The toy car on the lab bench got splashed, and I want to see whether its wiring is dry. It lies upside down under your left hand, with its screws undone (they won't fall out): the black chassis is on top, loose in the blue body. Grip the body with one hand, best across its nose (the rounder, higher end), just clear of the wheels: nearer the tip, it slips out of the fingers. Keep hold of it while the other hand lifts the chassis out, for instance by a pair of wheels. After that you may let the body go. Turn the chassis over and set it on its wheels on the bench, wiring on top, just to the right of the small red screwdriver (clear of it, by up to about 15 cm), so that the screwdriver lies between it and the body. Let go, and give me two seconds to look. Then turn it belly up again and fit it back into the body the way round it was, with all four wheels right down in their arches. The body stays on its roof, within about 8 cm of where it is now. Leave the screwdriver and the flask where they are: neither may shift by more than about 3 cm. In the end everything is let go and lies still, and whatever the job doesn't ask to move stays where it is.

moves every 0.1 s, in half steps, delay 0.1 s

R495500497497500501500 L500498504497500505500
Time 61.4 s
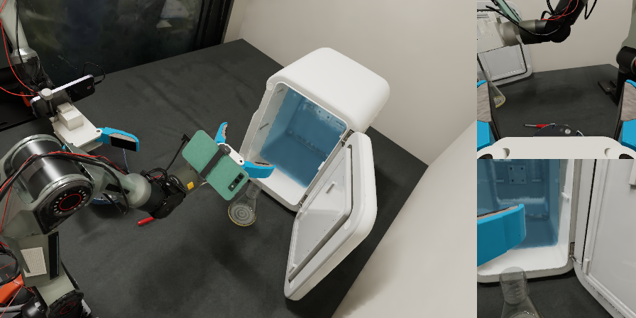C544 R546639405569509572572499431157 L467656380572503431431514429157

R490502496496500500500 L498496508495498509500
R477504491489500498500 L496488518486496519500
R464498485484500495500 L493478526479494527500
R454494479480500495500 L492472532472492534500
R451496477477500495500 L493474538470490538500
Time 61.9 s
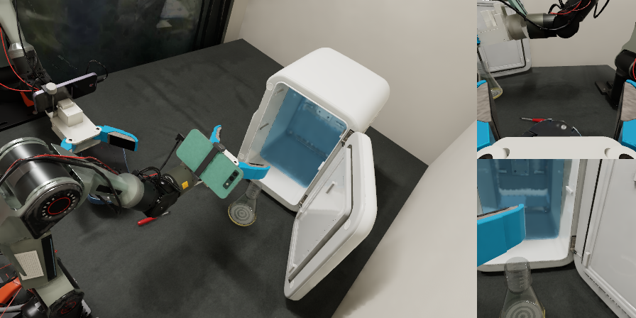C544 R542641404568514572573494432157 L465655382573506432431502427157

R447502475476498497500 L493480538469490542500
R445504475476496497500 L493486538469488542500
R442508476476494497500 L494488536469488542500
R440508475478492498500 L494484536468486541500
R439508477478490498500 L496482533466486540500
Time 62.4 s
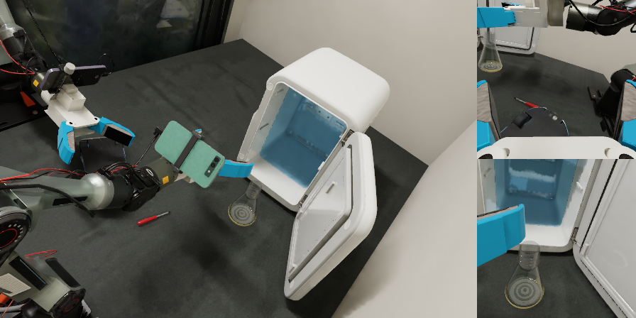C544 R530643400566525571575482437157 L462654389575515435441469425157

R436508477479488499500 L497480531466486540500
R438510478479486499500 L497480531466486540500
R437512480481486500500 L497482528467484538500
R436512482481484500500 L495486527467484538500
R436512482483482501500 L496486526467484538500
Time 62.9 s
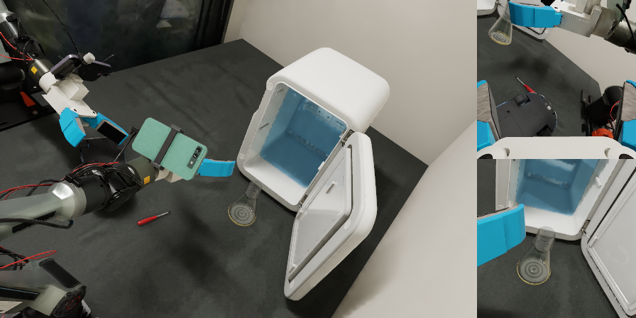C544 R517645396559535573581473447157 L460655395576524439462441429157

R436512482483482501500 L494488525466484540500
R437512485483480501500 L494490525469482539500
R438512486486480501500 L495492523469482539500
R437508487486478501500 L495494520469482539500
R441502489487478499500 L493494519469480539500
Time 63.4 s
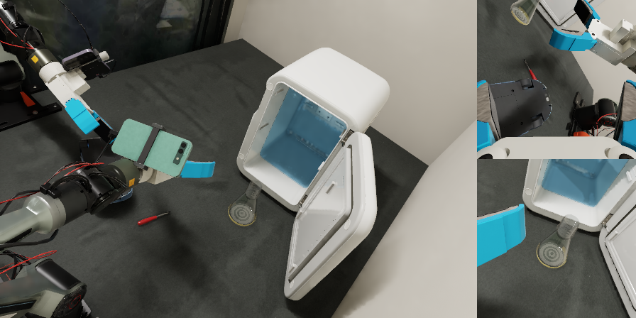C544 R504650393548546575588470462157 L457656399575535443490422439157

R441502489488476500500 L493496519469480539500
R441498492491476499500 L494498517470478540500
R440498494493474500500 L494498517470478540500
R440498494493476500500 L494500517473476540500
R442498495493476500500 L494504517477478537500
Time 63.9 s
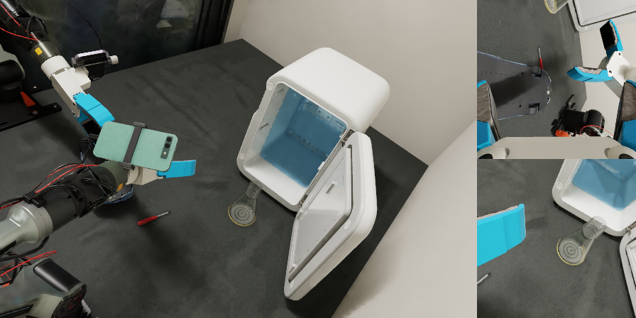C544 R491653390535554576593469480157 L455658402571546447523413456157

R442496495494476501500 L495506516476476539500
R442498495493474500500 L496510514478478540500
R441498497493474503500 L494516510478476543500
R441498497493476503500 L493520507478474543500
R444498496496476502500 L491520506478474543500
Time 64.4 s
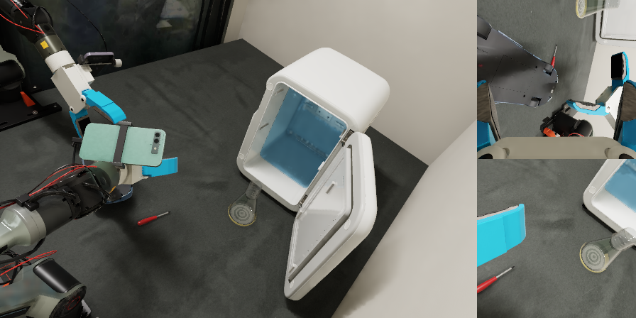C544 R479657389520561577596471498157 L453661405565558451551419473157

R444498496495476504500 L495522509480474544500
R443498498495474504500 L495522509483474543500
R443498498497474505500 L492522505481472542500
R444502499496476507500 L491522504483472543500
R444502499498476508500 L492524502483472543500
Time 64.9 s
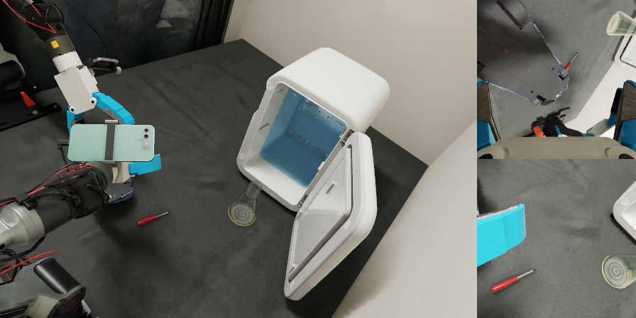C544 R468658387505565576595474515157 L452665407556570456576435492157

R446504500496476510500 L492524502484472544500
R446506500495476511500 L491524499484472544500
R447506498494476513500 L491526499484472544500
R449504499496476514500 L489526498487472544500
R464498501498484511500 L490516496490480531500
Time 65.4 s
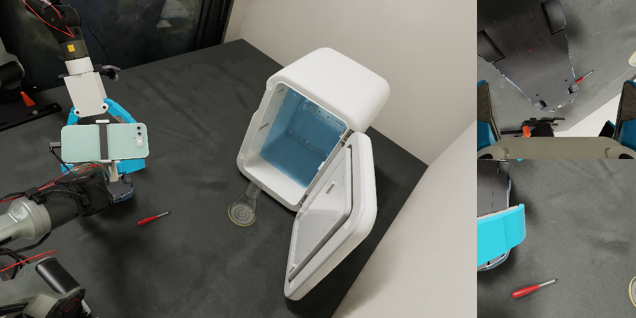C544 R458661386489568573593482531157 L451671408541582460591460513157

R467496503498484511500 L491512495492480528500
R470496503498486511500 L491512495492482528500
R471496501500486512500 L494512494492482528500
R471496501500488512500 L493512496493484526500
R473496502501488510500 L493510493493484524500
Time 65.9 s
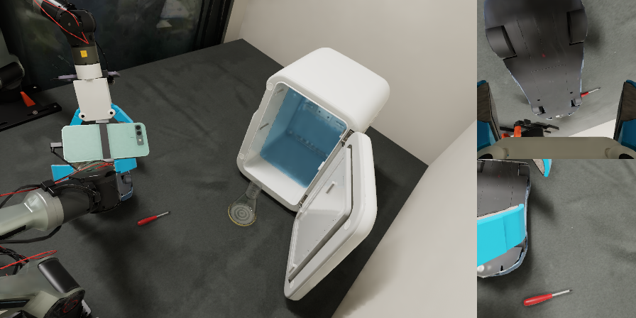C544 R453663386479569570592488539157 L451674408531587462594477525157

R474496500499490509500 L493508493494486522500
R476496501499490509500 L493508493495486520500
R478496501499490509500 L493506493495488520500
R477494502499490509500 L493504493496490518500
R485492502501494506500 L493500493494492513500
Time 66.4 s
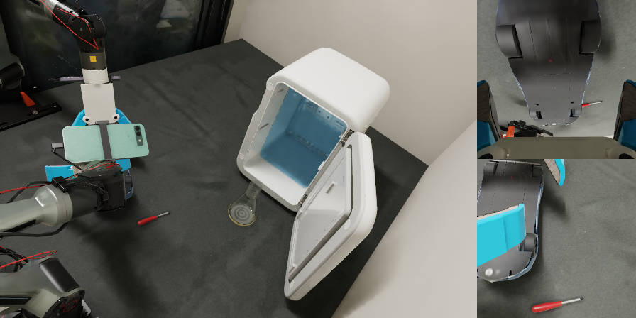C544 R449664385471569567589494544157 L451677408522590463593492535157

R489490503502496504500 L494496491496496507500
R491490504 L495494492495498504500
R491490504 L495494492
R492490502 L495494492
R492490502 L495494492
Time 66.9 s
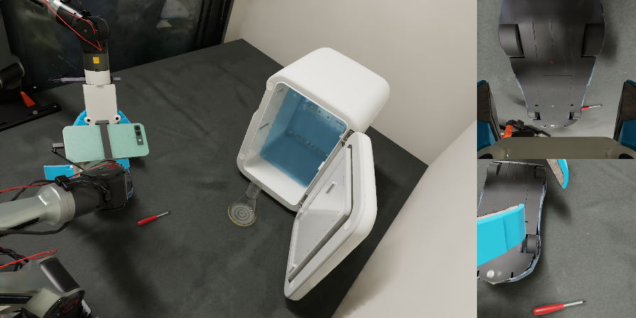C544 R449664385470569566589495545157 L450678408520591463593495537157

R493492503 L497494493
R496494502 L498496496
hold
hold
hold
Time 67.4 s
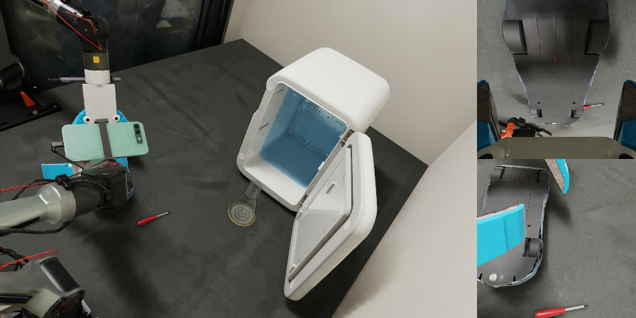C544 R448663386468568566588496547157 L450677407519590461593496537157

hold
R508500498 L500502500502500501500
R517502496 L500506500504500500500
R533508492501504498500 L499514502508500502500
R545512488502508497500 L500522504510500504500
R553524483502510497500 L499528506514500504500
R553536479500512496500 L498532508516500505500
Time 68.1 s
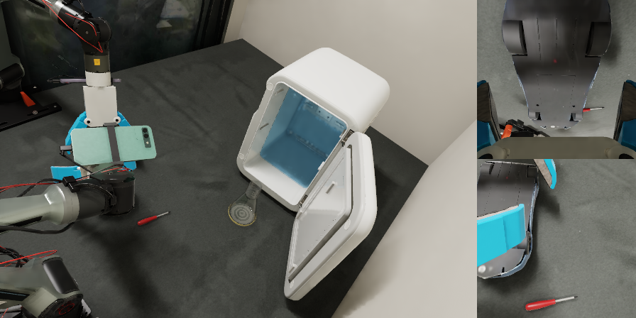C544 R454663385472567568590494543157 L450679407518592464592498539157

R542552477501510498500 L498532508517500503500
R534560479500506500500 L498532508517502503500
R520566482502502504500 L498530508517502503500
R511562486503498507500 L499526506514502504500
R504552490503496507500 L499522506512500503500
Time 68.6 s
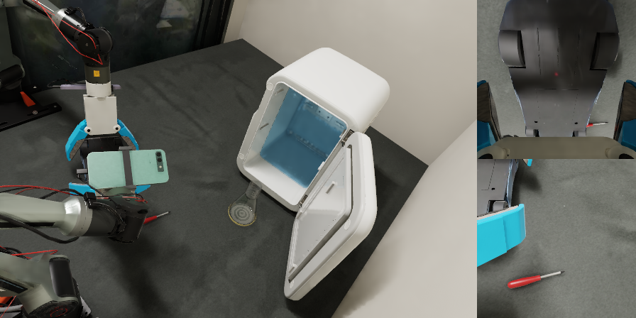C544 R463673381476567571592493538157 L449685408514595472592498539157

R497542493504496505500 L500518507511502502500
R494536494504496505500 L500514507509502501500
R494532494 L500512507509502501500
R494528494501498506500 L500510504507502500500
R494526494 L500510504507502500500
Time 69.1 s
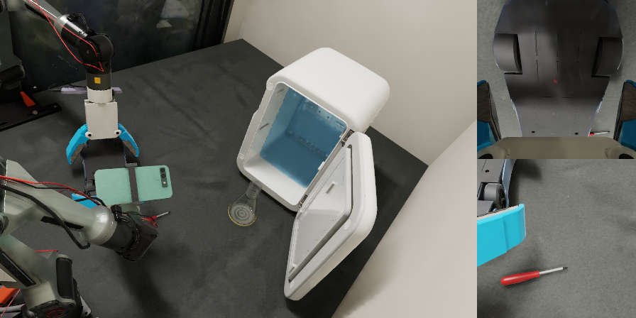C544 R464681380472564572591495540157 L450688408512596477592498540157

R494522494 L500508504507502500500
R493522496 L500508504507502500500
R494526494 L500508504507502500500
R494526494499502502500 L501508506506502499500
R494520494 L501506506506504499500
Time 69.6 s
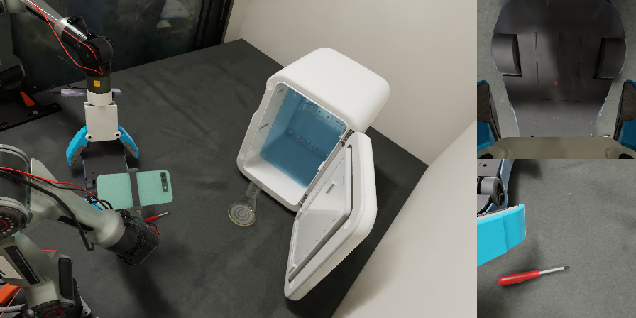C544 R464684381470562572591496541157 L450689408512597479592498540157

R495514492 L501504506506504499500
R495512492 L501502506
R494510494 L501502503
R493510493
R494508494
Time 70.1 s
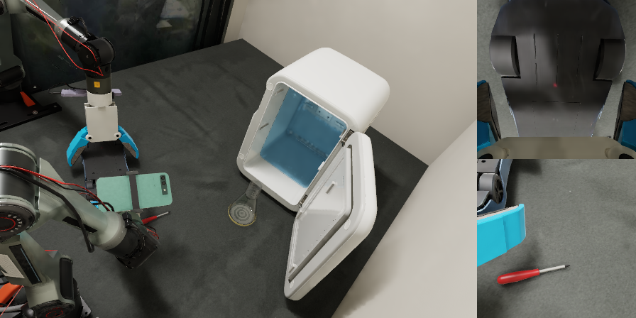C544 R464685380471562573591496540157 L450690408512597480592497540157

R496506495
R497504498
hold
hold
hold
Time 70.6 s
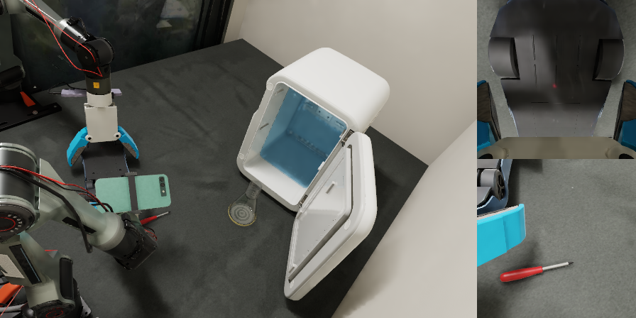C544 R463686380471563572592497540157 L450690409512597481592496538157

hold
R496502502500500500476
R495504504500500500476
R498504503500500500460
R498502503500500500460
R499500502500500500460
